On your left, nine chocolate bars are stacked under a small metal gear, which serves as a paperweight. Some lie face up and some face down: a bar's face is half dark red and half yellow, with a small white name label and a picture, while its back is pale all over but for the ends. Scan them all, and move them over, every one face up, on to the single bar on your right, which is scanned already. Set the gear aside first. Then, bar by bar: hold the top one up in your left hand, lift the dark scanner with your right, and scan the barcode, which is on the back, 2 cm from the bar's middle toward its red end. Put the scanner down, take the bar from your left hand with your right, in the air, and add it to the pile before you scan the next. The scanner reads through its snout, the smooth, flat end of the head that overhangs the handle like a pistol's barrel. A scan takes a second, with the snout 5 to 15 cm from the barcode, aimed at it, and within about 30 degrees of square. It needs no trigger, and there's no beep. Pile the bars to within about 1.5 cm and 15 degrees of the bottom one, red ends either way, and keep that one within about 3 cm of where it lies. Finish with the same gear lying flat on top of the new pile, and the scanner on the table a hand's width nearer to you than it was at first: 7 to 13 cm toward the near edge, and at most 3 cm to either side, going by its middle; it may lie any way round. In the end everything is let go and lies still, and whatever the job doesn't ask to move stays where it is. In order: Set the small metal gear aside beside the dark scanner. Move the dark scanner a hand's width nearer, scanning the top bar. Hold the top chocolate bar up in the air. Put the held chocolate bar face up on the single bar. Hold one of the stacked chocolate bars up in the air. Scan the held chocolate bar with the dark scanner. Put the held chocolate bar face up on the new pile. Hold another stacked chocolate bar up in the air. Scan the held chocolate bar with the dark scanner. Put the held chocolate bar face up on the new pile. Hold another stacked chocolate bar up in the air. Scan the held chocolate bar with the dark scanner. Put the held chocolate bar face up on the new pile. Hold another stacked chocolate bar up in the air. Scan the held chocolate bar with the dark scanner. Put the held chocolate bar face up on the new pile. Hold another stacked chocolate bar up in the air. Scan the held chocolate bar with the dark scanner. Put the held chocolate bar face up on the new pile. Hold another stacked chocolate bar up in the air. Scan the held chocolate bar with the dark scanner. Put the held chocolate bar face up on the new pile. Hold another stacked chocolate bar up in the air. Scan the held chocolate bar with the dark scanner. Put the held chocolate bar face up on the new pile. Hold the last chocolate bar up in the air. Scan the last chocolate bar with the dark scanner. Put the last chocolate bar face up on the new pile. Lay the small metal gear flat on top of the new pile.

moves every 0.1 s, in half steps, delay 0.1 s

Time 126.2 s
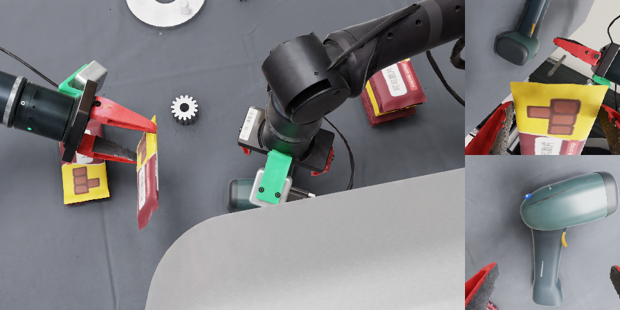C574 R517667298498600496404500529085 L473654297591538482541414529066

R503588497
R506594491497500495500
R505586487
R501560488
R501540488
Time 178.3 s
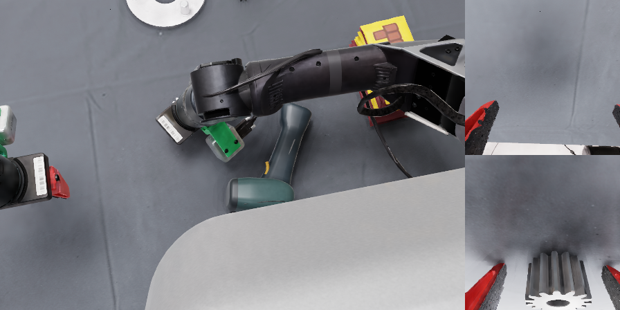C574 R480690324474593526429500429072 L437656279500600499598500521092

hold
R498500498500500500460
R500500500500500500460
R498500498500500500460
R500500500500500500460
R500500500500500500460
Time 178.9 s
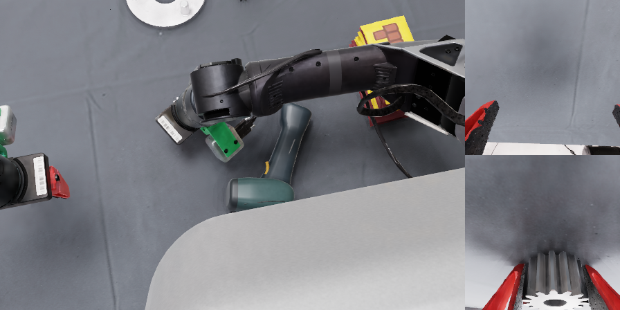C574 R480690324474593526430500429042 L437656279500600499598500521092

R500500500500500500460
R500492500
R500484500
R505452503
R509420504
R540408523506502501490
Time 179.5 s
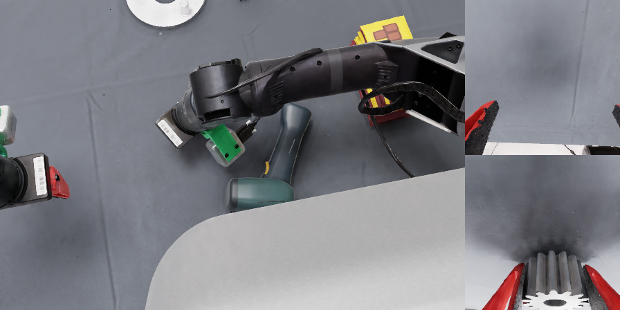C574 R480687321474594523430498429042 L437656279500600499598500521092

R576416537508506502490
R619432544504510499490
R645440548504510499490
R659440552506512499490
R663440551504514499490
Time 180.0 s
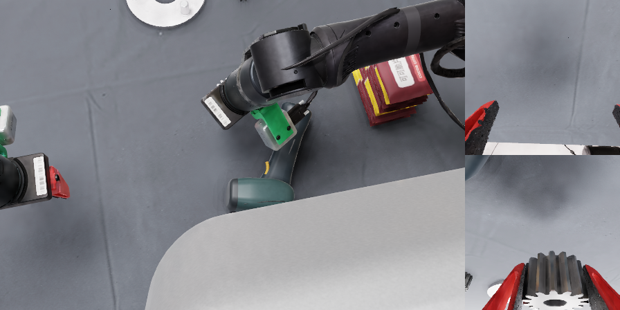C574 R501671324474593525428498431042 L437656279500600499598500521092

R661438549504514499490
R659436549504514499490
R658436546504514501490
R658436544506516501490
R643442541506514501490
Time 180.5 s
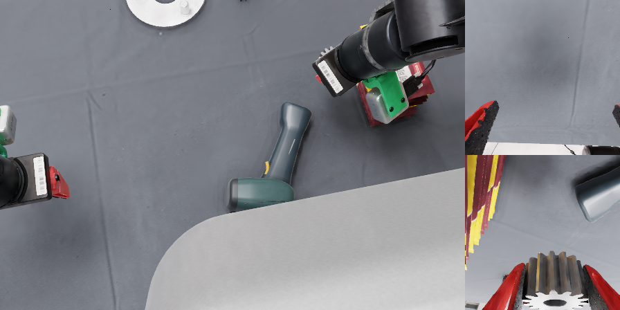C574 R536659331478594526422499437042 L437656279500600499598500521092

R625446535504512501490
R582460526504510501490
R545472518506506501490
R515484507
R503488505
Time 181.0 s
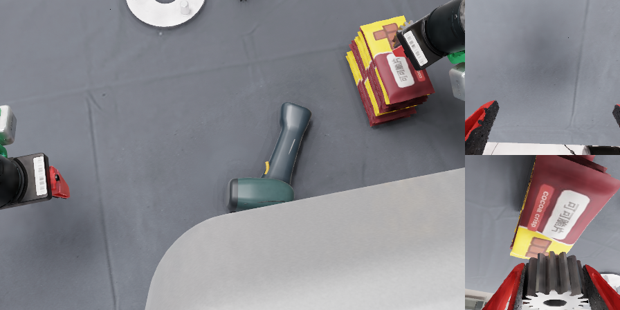C574 R558652336480594529418501443042 L437656279500600499598500521092

R499490506
R499490506
R499490506
R499490506
R499492504
R500496502
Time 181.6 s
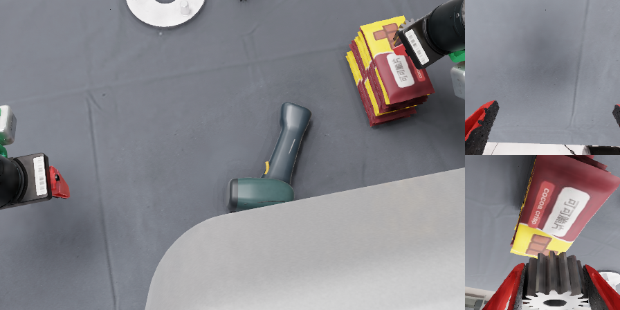C574 R558651337480593530418501442042 L437656279500600499598500521092

hold
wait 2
R500514502
R500528500
R501550496
R499562494
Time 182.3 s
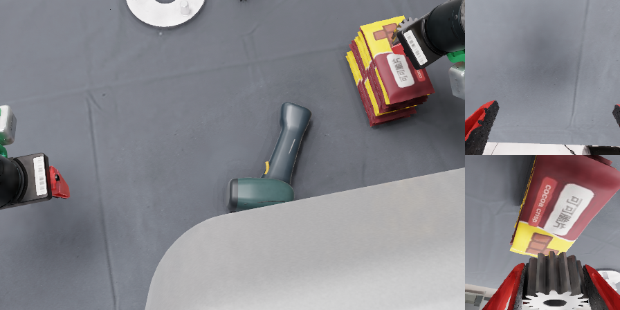C574 R557653337479592532419501442042 L437656279500600499598500521092

R501552494
R500540492
R497522495
R499512496
R498508498
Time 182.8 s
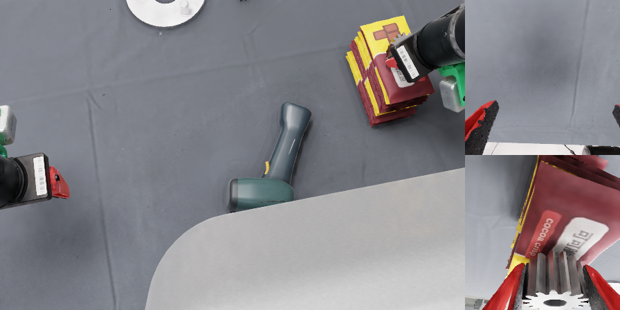C574 R558661337479593531418501442042 L437656279500600499598500521092

R498506498
R498506498
R498506498
R498506498
hold
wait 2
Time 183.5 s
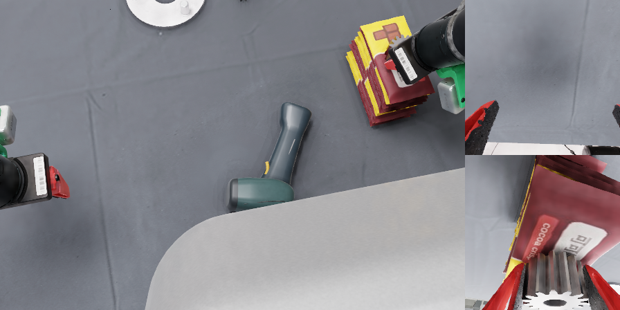C574 R558662336479593530419501442042 L437656279500600499598500521092

R500498500500502500540
R500498500500502500540
R500472500498500500540
R502450498498500500525
R510424492502500500510
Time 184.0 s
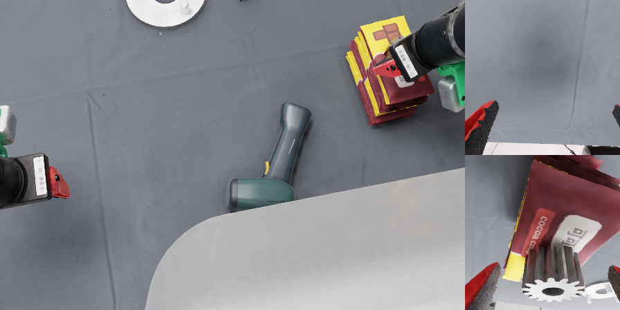C574 R557659337479593530418500442085 L437656279500600499598500521092

R519414479
R537422463
R548432449
R542458458
R531474478
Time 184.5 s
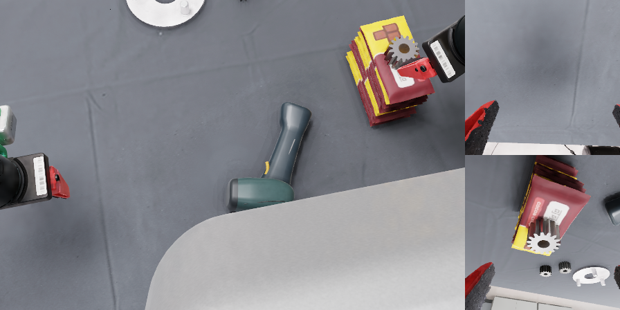C574 R562643328478593530419500441091 L437656279500600499598500521092

R518488492
R510496494
R507500497
R505500497
R505502497
R505502497
R503502497
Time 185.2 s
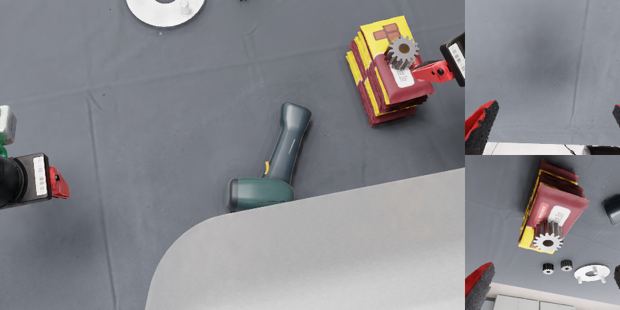C574 R564640326478593531419500442091 L437656279500600499598500521092

hold
hold
hold
hold
hold
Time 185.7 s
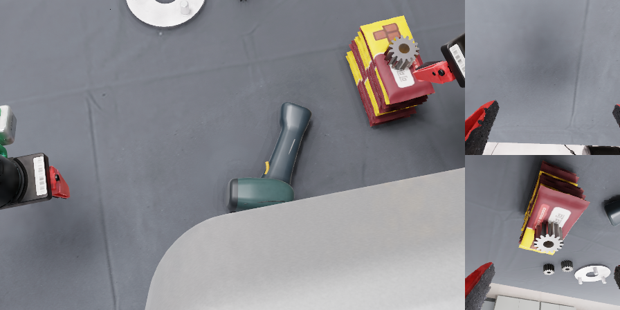C574 R565640326479593531419500442091 L437656279500600499598500521092

hold
hold
hold
hold
hold
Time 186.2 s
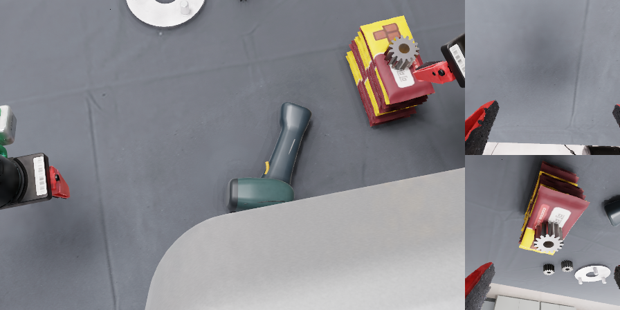C574 R565640326479593531419500442091 L437656279500600499598500521092

hold
hold
hold
hold
hold
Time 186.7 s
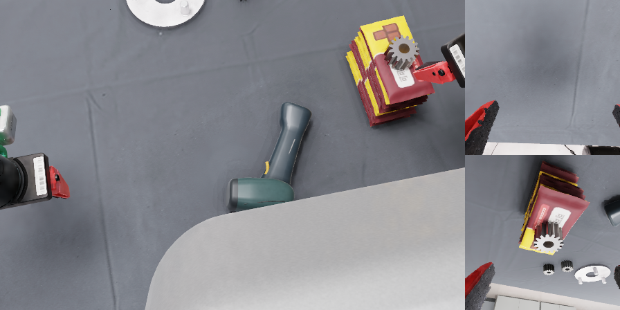C574 R565640326479593531419500442091 L437656279500600499598500521092

done
